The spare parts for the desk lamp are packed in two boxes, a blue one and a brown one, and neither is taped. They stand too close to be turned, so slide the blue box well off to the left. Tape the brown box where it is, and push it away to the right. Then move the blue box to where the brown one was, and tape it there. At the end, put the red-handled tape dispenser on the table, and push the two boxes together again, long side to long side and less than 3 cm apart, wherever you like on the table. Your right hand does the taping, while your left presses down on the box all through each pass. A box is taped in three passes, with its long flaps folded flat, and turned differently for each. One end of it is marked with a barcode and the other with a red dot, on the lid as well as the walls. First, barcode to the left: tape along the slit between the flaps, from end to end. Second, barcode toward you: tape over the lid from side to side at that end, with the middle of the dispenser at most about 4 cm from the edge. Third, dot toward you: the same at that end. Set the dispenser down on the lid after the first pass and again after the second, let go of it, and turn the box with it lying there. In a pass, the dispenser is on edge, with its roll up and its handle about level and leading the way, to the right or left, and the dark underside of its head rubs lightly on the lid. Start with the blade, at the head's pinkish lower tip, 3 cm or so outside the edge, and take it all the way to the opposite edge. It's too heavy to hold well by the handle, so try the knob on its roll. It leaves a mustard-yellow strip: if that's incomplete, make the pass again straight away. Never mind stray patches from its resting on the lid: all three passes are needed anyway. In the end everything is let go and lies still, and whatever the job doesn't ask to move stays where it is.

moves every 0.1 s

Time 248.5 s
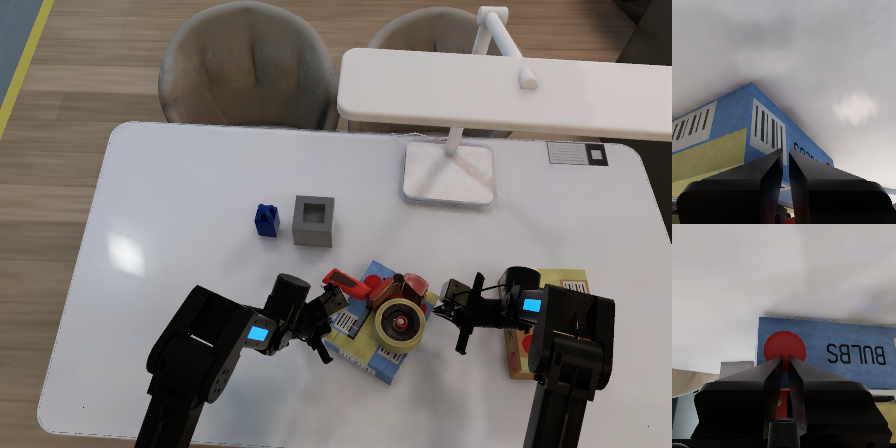C561 R549765345428564527465500406000 L497764335550581530453496588000

R484501523 L519499462496505496500
R484502519 L520495471498504496500
R483502515 L520494478499504496500
R483502512 L520493481500504495500
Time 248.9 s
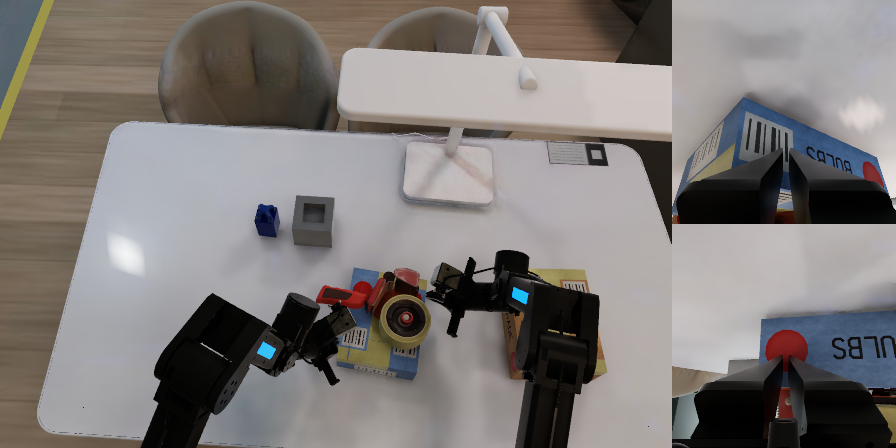C561 R546765353428564528465501406000 L500766326550582527454498589000

R486502505 L517492487500504495500
R489503500 L514492492500503495500
R496503498 L506492495501503495500
R500503498 L499492495501504496500
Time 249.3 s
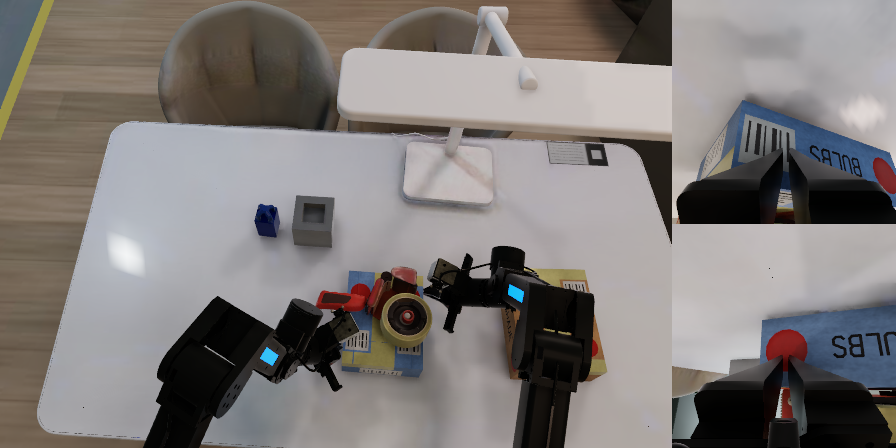C561 R545765354428564527465500406000 L501765324551582527455499589000

R509497495500497500500 L492486496500503496500
R519491492500497498500 L484481498
R530481487505490486540 L473471507491495499500
R539471484510484475540 L466464513481490501500
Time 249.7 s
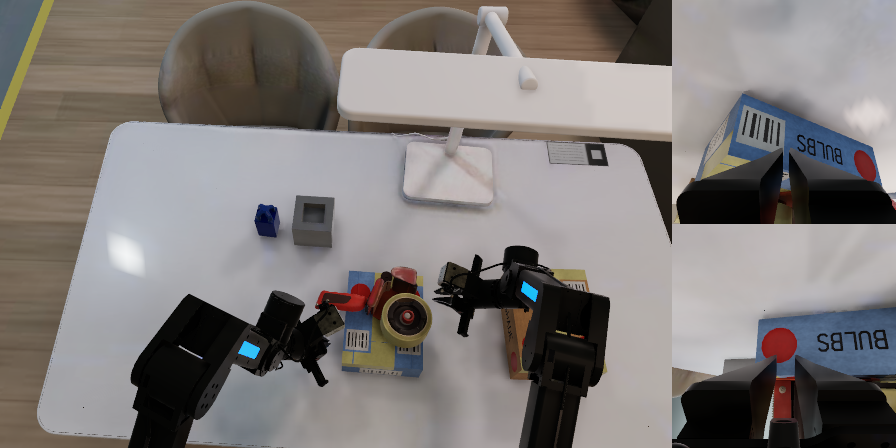C561 R552760350432569524472505404020 L493757325552582523451506587000

R526466480515475464535 L462460523470483501500
R511468475516470457516 L463462524463478500500
R492467475516466455505 L463463521459475500500
R485464478516466454500 L464465518457474499500
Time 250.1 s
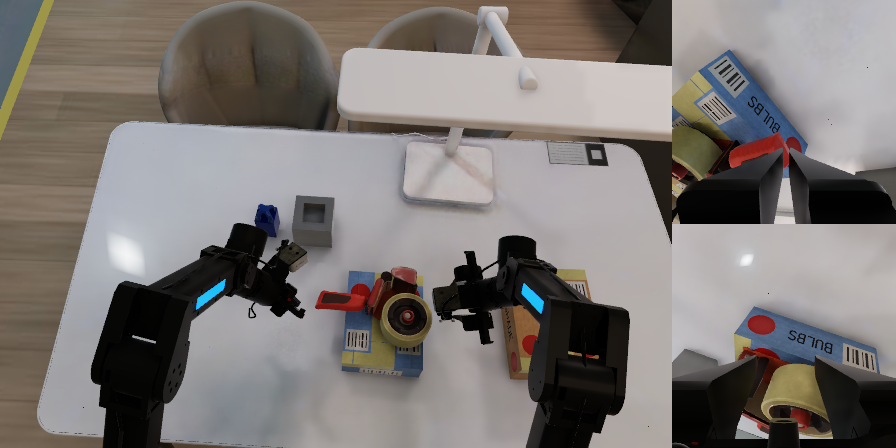C561 R554746340464591521519529406045 L479742340549587504429537560000

R480464482516466454500 L473476511460476498500
R477465483515467454500 L482485507464478498500
R472471487514469453500 L498500497475487498500
R468475491514470453500 L507507491486494498500
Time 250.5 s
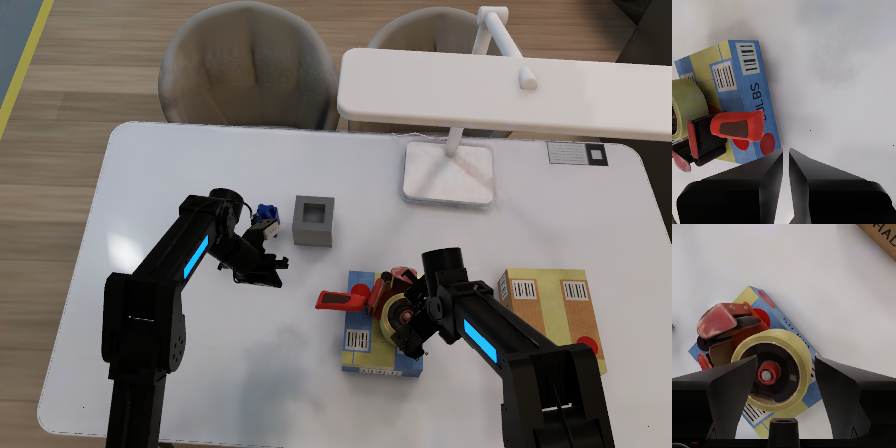C561 R542734332506594533572519433045 L472738345553584485420555524000

R473490496511477462500 L509505492494498499500
R481502499509484470500 L506500497
R495510503506493482500 L504498499
R501513503503498491500 L503497499
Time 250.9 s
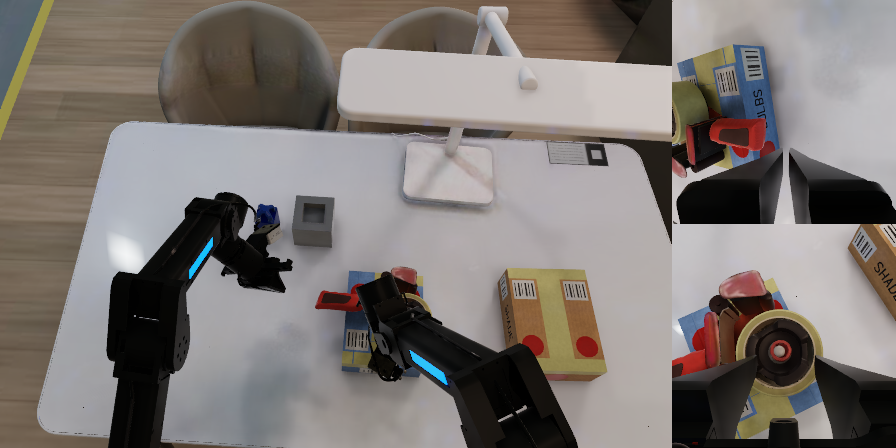C561 R534736331524586545587501451045 L474739344553583483420556521000

R503507504502500497500 L503497499
R504501503502501497500 L503498499
R504499503502501497500 L502498499
R504499502501501497500 L502498499
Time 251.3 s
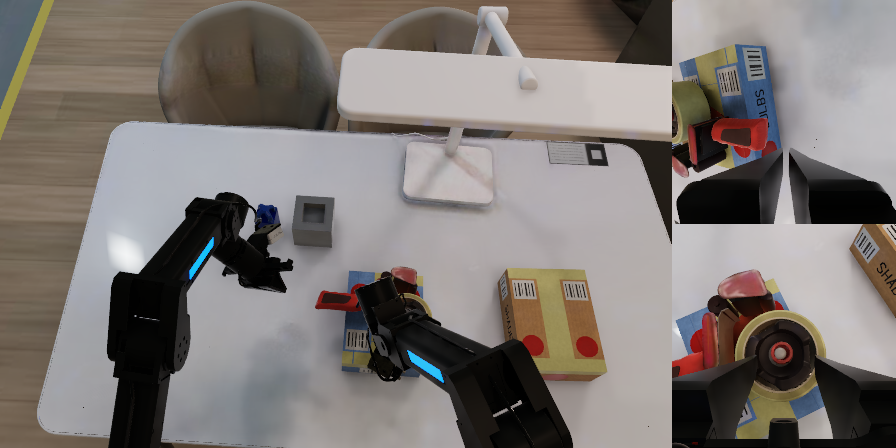C561 R534737331525585546587501451045 L474739344553583483420556521000

R504499502
R505499502
R503499502
R501499501
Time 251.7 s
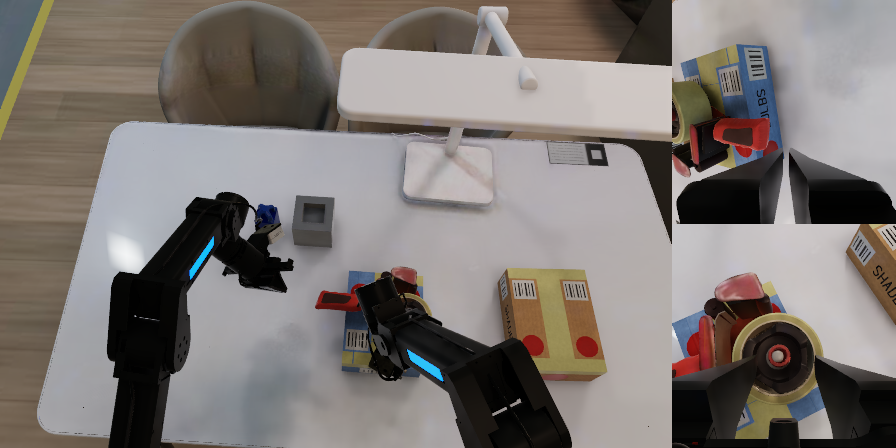C561 R535737332527584546587500450045 L474739344554583483420556521000

hold
hold
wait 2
R500505502497502502500
R499510503495503504500
